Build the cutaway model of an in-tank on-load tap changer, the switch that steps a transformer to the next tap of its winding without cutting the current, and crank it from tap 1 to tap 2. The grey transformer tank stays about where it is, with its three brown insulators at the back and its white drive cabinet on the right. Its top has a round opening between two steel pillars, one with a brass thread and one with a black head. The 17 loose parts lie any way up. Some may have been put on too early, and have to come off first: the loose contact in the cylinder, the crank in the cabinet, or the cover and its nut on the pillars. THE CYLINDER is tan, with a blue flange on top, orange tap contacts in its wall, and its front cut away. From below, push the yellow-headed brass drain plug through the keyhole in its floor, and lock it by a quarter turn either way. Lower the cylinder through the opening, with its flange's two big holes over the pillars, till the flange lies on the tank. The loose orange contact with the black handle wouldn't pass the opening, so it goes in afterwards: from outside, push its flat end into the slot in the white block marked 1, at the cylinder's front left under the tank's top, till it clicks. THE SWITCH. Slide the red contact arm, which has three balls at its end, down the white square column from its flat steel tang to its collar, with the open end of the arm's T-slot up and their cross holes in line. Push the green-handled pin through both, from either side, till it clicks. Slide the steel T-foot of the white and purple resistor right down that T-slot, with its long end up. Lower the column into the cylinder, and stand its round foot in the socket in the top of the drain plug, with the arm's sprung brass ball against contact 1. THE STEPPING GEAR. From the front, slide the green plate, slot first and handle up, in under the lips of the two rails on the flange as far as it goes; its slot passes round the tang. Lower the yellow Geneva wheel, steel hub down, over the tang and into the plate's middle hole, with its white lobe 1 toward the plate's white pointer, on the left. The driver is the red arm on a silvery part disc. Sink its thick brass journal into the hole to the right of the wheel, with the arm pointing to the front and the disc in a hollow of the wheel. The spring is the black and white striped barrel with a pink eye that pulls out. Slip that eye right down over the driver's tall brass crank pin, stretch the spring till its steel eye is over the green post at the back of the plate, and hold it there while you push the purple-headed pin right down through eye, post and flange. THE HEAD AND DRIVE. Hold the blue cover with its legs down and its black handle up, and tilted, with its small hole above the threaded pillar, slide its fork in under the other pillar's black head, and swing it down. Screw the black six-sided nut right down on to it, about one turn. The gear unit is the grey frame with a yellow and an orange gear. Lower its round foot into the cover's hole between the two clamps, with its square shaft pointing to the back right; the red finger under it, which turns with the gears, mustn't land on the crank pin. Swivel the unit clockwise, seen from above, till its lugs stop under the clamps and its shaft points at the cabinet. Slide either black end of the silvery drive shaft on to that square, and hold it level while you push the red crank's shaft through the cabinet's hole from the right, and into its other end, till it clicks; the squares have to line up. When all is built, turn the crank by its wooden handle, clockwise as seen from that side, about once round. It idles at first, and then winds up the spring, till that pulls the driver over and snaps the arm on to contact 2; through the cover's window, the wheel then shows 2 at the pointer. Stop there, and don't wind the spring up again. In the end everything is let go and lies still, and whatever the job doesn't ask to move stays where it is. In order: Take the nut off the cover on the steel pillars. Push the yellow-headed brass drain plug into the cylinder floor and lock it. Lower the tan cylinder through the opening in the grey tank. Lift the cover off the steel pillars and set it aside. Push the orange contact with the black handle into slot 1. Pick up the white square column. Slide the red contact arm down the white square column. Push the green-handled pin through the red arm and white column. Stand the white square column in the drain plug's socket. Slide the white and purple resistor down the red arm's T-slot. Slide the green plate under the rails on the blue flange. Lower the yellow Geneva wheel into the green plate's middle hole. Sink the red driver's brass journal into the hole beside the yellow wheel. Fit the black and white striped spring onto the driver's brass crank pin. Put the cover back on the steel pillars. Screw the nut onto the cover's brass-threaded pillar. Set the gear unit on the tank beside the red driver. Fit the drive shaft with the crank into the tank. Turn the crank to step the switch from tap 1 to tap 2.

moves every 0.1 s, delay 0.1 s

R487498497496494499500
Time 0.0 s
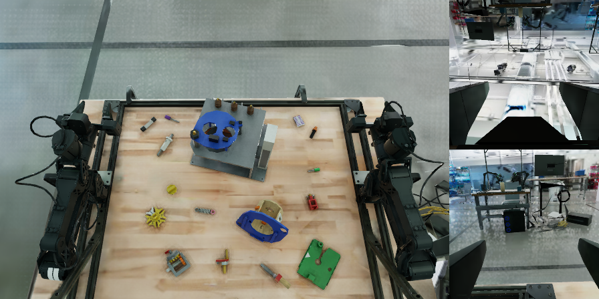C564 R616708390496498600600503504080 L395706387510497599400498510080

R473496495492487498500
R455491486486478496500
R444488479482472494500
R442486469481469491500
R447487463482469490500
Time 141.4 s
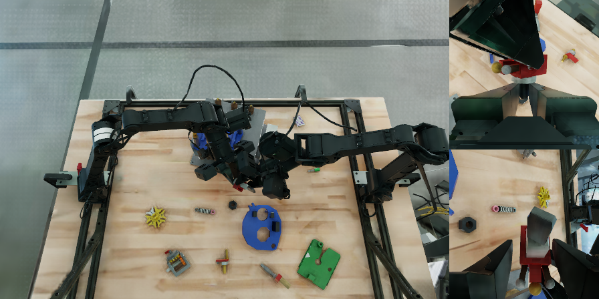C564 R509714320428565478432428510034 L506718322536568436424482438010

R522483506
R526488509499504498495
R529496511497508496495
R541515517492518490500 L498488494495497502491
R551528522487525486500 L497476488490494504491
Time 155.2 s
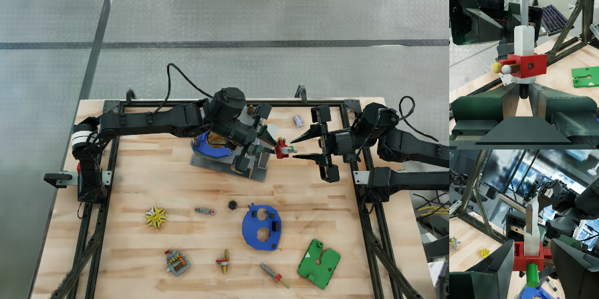C564 R538672329402500479482449584032 L535683333590534472461530413010

R496499499
R497500500
R496499500
R495499499
R495499499
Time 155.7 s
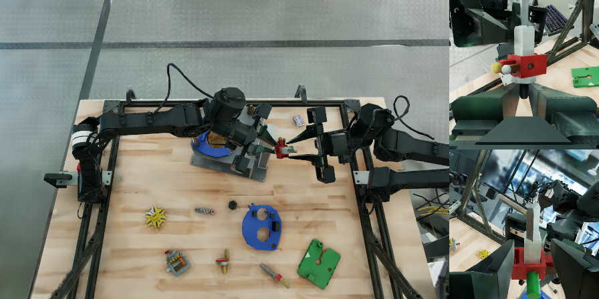C564 R535672328402500479482449584032 L535683333590534472461530413010

R496500499
R497500500
hold
hold
R500500500500499500469
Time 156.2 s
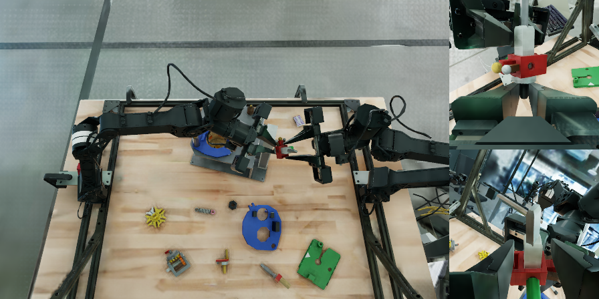C564 R534672328402500479482449584032 L535683333590534472461530413010

R500500500500499500469
R500500500500500500481
R500500499500500500487
R500500499500500500487
R501500500500500500487
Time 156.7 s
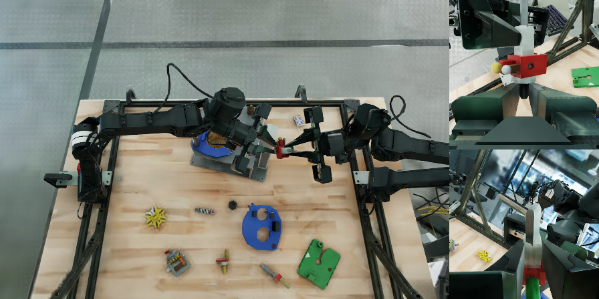C564 R534672328402500479482449584014 L534683333590534472461530413010

R501499500
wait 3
L500500501500500500514
L500500500500500500510
L500500500500500500508
hold
hold
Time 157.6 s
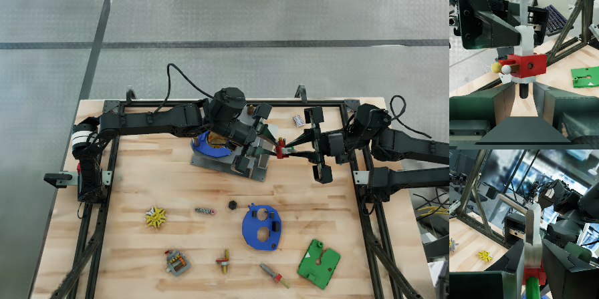C564 R534672328402501479482449584014 L534683333590534471461530413019

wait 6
L495498502
L489497503
L480493504503500500505
L475491504506500499505
R505506496495495499490 L477491496519502496500
R510512493490491497490 L481493490530503493500
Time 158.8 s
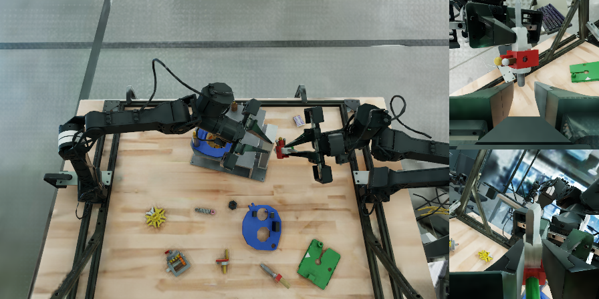C564 R534672328402501479481449584014 L526679333590534473461536415023

R511518485483484493490 L489497488536503492500
R508520478479480490490 L495500488536503492500
R504522472477478487490 L503502488536502493500
R501521471477478486490 L507502486536502494500
R501521471478479485490 L510503486536502495500
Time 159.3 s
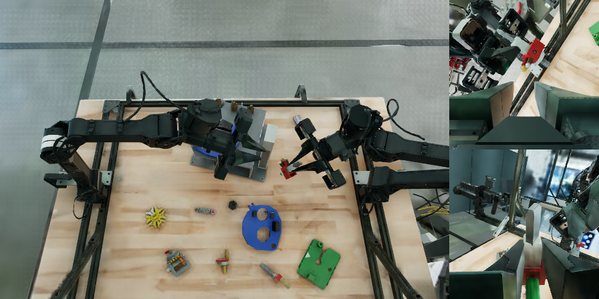C564 R538681318413503451451484586014 L523678327593535488464582455023

R502522470479479484490 L512505485536502496500
R504521470481479482490 L513505483536502497500
R505520470481479481490 L513503482536502497500
R505514474485483484490 L512504481537501498500
R504510480490488487490 L511504480537501499500
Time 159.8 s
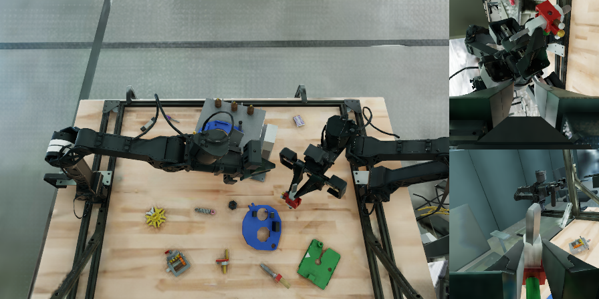C564 R540690303437503423427530561014 L529680319595532504468594515023

R502504490496494494490 L509504478537501500500
R500501496498498498490 L508504477536500501500
R500500500 L506504476536500502500
L504503476536499502500
L501501480529499502500
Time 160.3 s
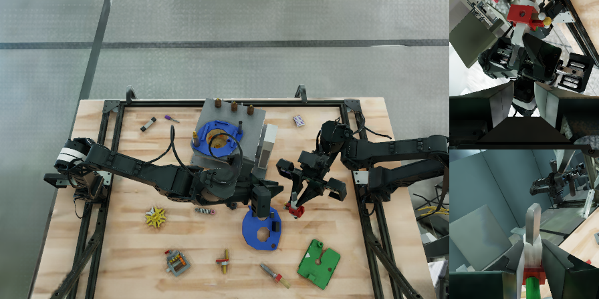C564 R541692299443503418425540553014 L533682307595525520468565569023

L500502485522499502500
L500500493511499501500
L501501498504500501500
hold
hold
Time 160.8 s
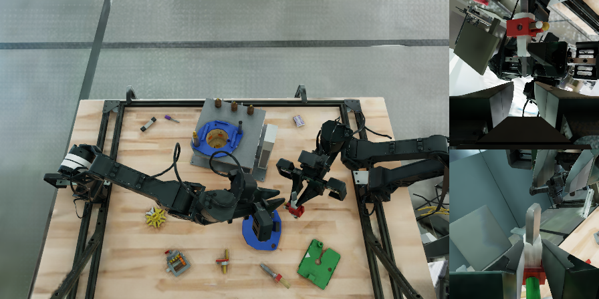C564 R541692299443503418425540553014 L533683303594521527466544583023

hold
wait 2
L507502501500500499500
L513503502
L513503502500499499500
L510501502
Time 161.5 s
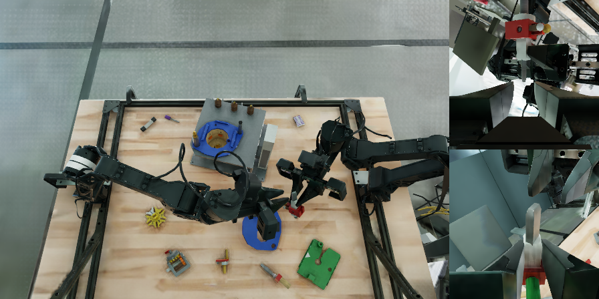C564 R541692299443503418425540553014 L537684303594521527467545583023

L509502502
L508501502
L504500502
L503501501
L504501501
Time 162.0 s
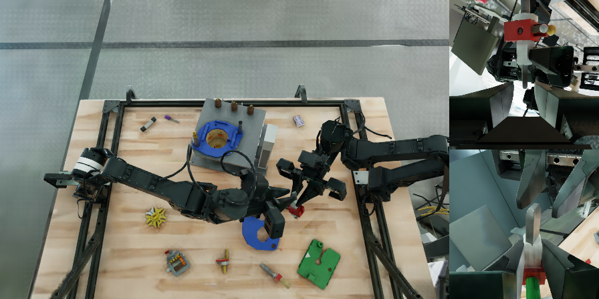C564 R541692299443503418426540553014 L540684304594520527466545583023

L505501501
L505500502
L503500501
L502500501
L502500500
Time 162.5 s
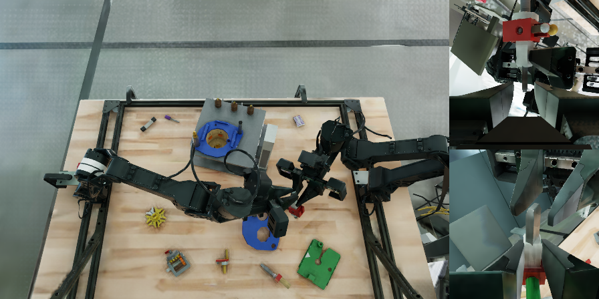C564 R541692299443503418426540553014 L542685305594521527466545583023

hold
hold
L500500500500500500477
L500500500500500500477
L500500500500500500489
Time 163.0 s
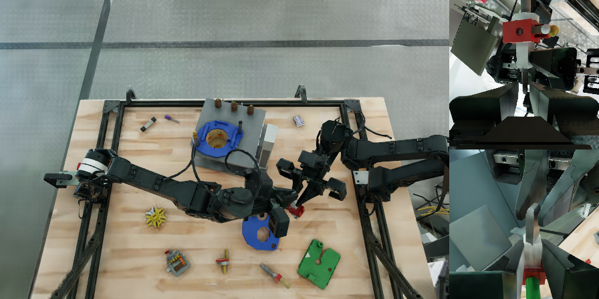C564 R541692299443503418425540553014 L543685305594521527466545583009

L500500500500500500495
L500500500500500500495
L500500500500500500495
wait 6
R500500500500500500514
R500500499500499500510
R500500500500500500508
hold
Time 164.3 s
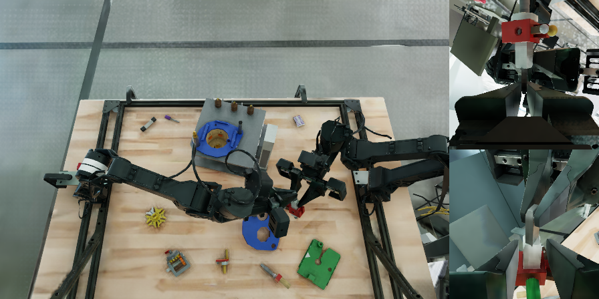C564 R541692299443503418425540553024 L543685305594521527466545583006

hold
hold
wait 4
R504500504
R507500510
R505492522501503501523
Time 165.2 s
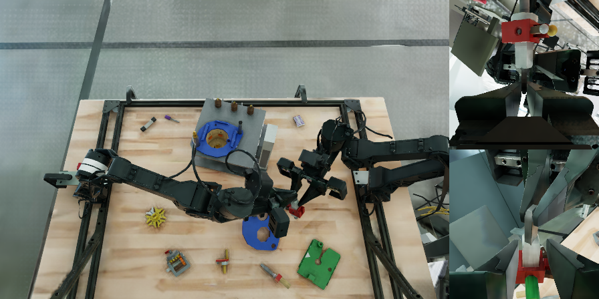C564 R542692301443503418426540554024 L543685305594521527466545583006

R501484532502508502523
R489467540502515504514 L496504509496495497495
R481455543502519505500 L492509518492490495495
R474461552500524500500 L486517531485482492495
R471474559497527494500 L482520540481476490495
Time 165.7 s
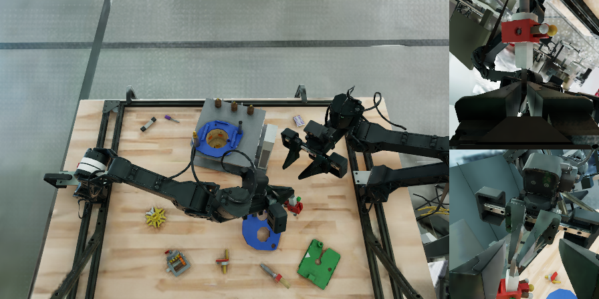C564 R537678319426501432437535569046 L540688309592519534461552576006

R471496563494527488500 L480523544479474489495
R472509565492527485500 L479523544479474489495
R478523565492526482500 L479523543478474488495
R482529564492525480500 L479523543478474488495
R490537562492524478500 L484519535483480491495
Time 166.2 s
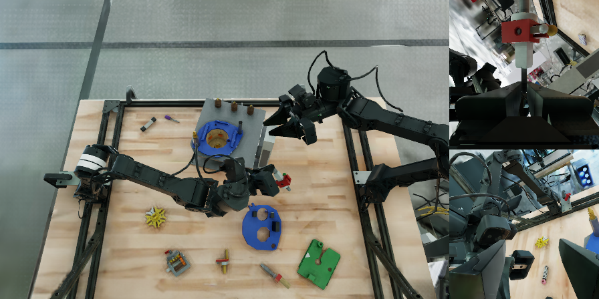C564 R524681350406519472485552584046 L530698331573520566450581530006

R495541559492523478500 L488514525488485493495
R504547555492522477500 L494507513494492497495
R510550552492521476500 L498502504498497499495
R517553546492519474500
R523553544493518473500
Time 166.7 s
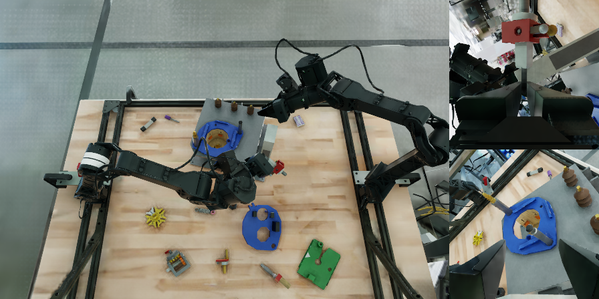C564 R525704378417555502539557572046 L526703339561525575453588509006

R530553539493517473500
R534552536492516472500
R542551530492515470500
R547549525492513469500
R554545521491512469500
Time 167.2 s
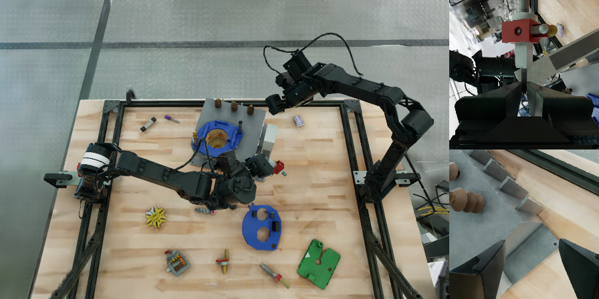C564 R542730395456589510579534551046 L526703339561525575453588509006

R557541517490511468500
R548530512492508474500
R536521508494504480500
R518510504497502490500
R506503501499501496500
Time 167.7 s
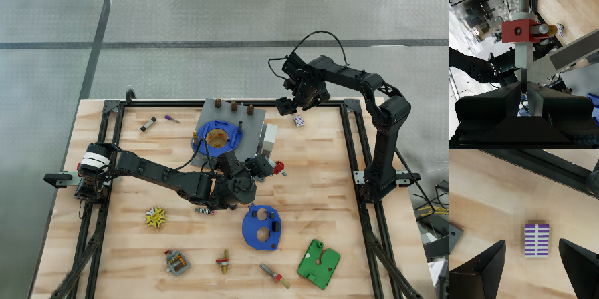C564 R565745401499600502593500537046 L526703339561525575453588509006

R500500500
hold
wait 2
R500509501
R500517501499500501500
R501518500
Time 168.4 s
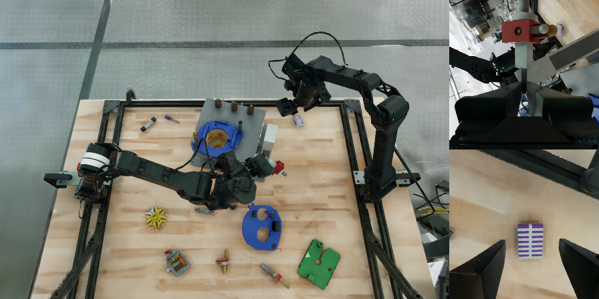C564 R566747402501600501593499537046 L526703339561525575453588509006

R501514499
R500511499
R500510500
R500506500
R500505500
